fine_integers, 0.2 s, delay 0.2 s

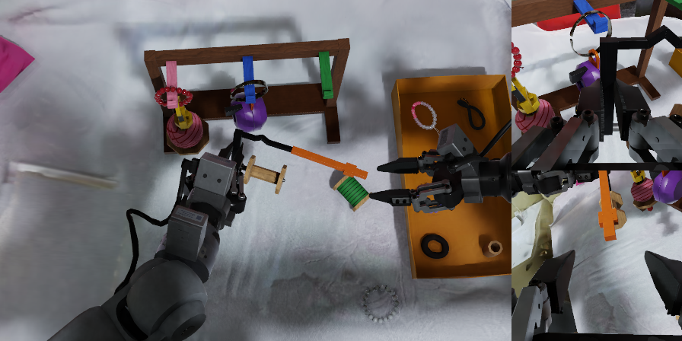R 462 -120 265, 4 90 -42, 84 -26 -48, 61. L 511 93 240, 87 -23 -43, -26 -97 0, 12. Camera 146 40 1229, 32 2 -95, 7 -100 0
46165,-12005,26467,-18354,-9639,-6632,6137,51097,9283,23985,25239,-3327,15981,1189

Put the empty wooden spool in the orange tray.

45524,-10012,21451,-17454,-6358,-6441,6216,51104,9283,23995,25261,-3346,15968,0
